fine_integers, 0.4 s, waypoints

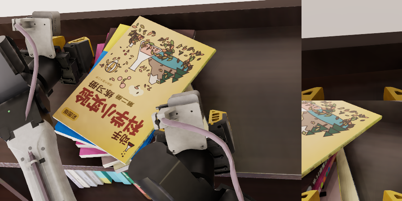R 379 195 450, 93 18 -31, 19 -98 3, 49. L 552 458 438, 93 -12 -36, -12 -99 3, 46. Camera 3 -4 1115, 50 33 -80, 17 -94 -29
37884,19545,45007,-24588,-2650,-17824,4925,55180,45811,43846,25113,-1296,17289,4603

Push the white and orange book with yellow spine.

38617,17877,44768,-25182,-630,-18646,4988,53675,49406,42938,25602,-779,17378,4652
